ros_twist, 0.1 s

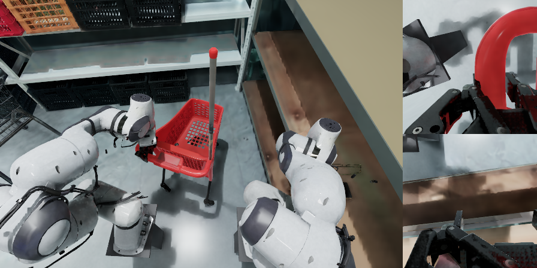R 229 -470 694, 0 -5 -100, 100 1 0, 88. L 246 232 715, -22 10 -97, 88 -40 -25, 36. Camera -185 -49 1621, 53 3 -85, 4 -100 -1

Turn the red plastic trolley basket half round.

right_twist: {linear: {x: 0.000, y: 0.000, z: 0.000}, angular: {x: 0.00, y: 0.00, z: 0.00}}
right_gripper: {position: 0.088}
left_twist: {linear: {x: 0.105, y: 0.081, z: -0.001}, angular: {x: 0.03, y: -0.05, z: -0.48}}
left_gripper: {position: 0.000}
